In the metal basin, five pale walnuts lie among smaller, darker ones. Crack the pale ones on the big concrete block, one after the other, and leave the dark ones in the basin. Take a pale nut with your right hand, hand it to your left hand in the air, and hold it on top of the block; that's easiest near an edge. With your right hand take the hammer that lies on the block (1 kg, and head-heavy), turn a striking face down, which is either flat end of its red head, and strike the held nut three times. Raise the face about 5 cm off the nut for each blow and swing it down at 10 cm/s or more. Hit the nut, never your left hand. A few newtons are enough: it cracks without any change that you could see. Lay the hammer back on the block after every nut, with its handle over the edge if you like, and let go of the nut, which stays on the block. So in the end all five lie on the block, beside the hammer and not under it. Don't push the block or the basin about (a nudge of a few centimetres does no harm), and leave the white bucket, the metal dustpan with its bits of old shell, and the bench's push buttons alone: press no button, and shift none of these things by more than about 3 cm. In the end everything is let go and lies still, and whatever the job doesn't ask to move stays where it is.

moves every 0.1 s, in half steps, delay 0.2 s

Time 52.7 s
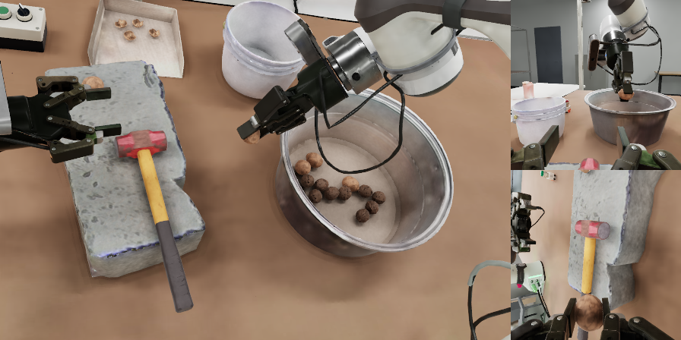C556 R535660362431564467553577536032e621554291 L486657364593501536536500407066e425570255

R415498534473510542490 L503496502
R414500532475508543490
R412500531475508543490 L502504494
R411502526473508542490 L499506494
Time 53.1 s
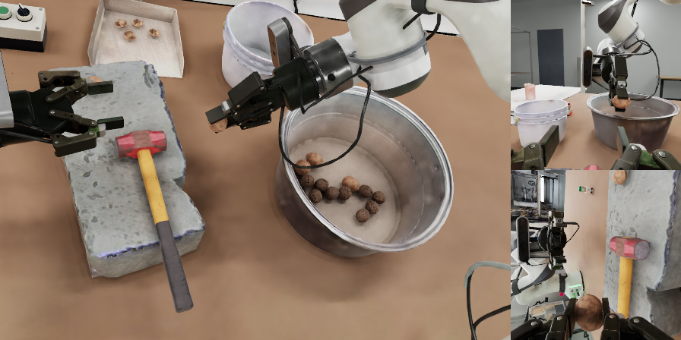C556 R520657365416540463534592522032e613559301 L487656366593500536536499407066e423569257

R411504523473510542490 L501506496
R411506516476508537490 L500506497
R412506511479508534490 L498504499
R442508510486504520490 L498504499
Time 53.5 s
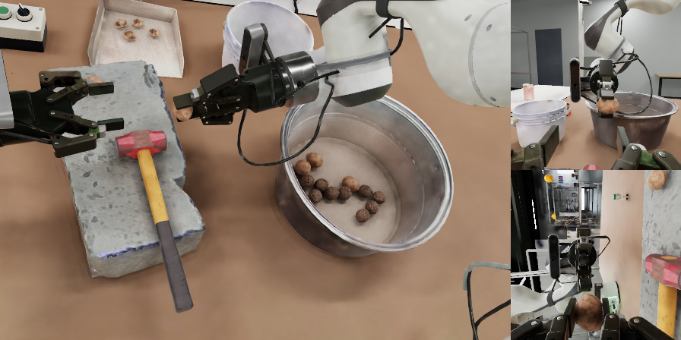C556 R505655366408514463511599508032e606567310 L487656365594500535535500406066e422568257

R447508507491504509490 L498504499
R454504507 L498504499e494498505
R453500504 L498504499e494498505
R466506503
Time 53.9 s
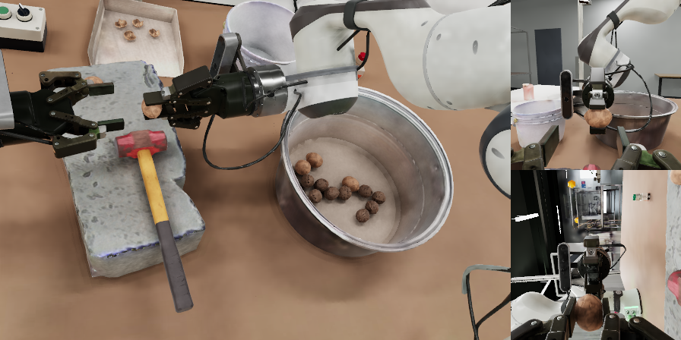C556 R494656366407500463500600501032e601573316 L487656365594500535535500406066e422568257

R467514501498504496490
R470520501497504493490 L500496500
R472522502497504493490 L500494500
R472522502497504493490 L500496500
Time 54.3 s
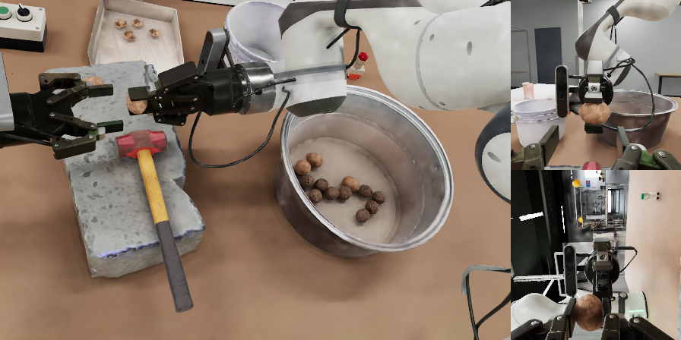C556 R489653365407498463497600501032e599574316 L487657365594501535535500406066e422568258

R474520502497504493490 L500496500
R476520503497504493490
R478520504497504493490
R478520504497504493490
